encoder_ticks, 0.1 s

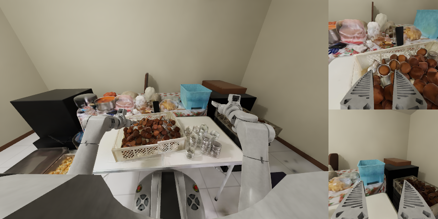R joints -83 1 15 -139 -1 -58 -1, 390 -410 326, 95 -29 -14, -29 -96 0, 119. L joints 75 16 -8 -117 -10 72 -12, 423 306 136, 82 -7 -57, -9 -100 0, 64. Base. Camera -244 24 601, 89 0 -46, 0 -100 -1
1104,2056,2214,470,2034,1391,2032,119,2897,2232,1961,715,1935,2872,1916,64,0,0,2048

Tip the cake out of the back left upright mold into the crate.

1104,2056,2214,470,2034,1391,2032,119,2877,2236,1974,745,1937,2876,1917,66,0,0,2048
